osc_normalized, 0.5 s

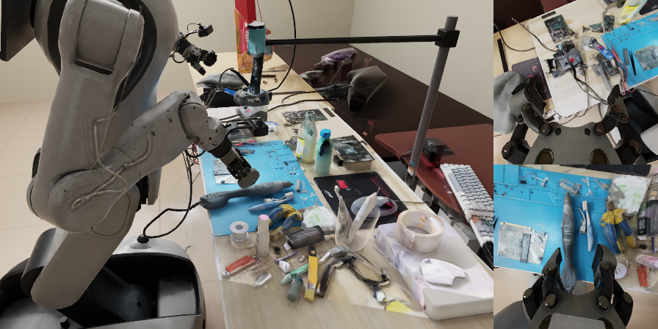R 279 -139 95, 58 9 -81, 13 -99 -1, 60. L 257 450 212, 75 -30 -58, -40 -92 -3, 121. Camera 112 -942 618, 17 84 -51, 98 -20 0

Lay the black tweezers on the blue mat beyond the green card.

[0.083, -0.087, 0.074, -0.003, -0.043, 0.005, -0.09, 0.000, 0.000, 0.000, 0.000, 0.000, 0.000, -1.00]
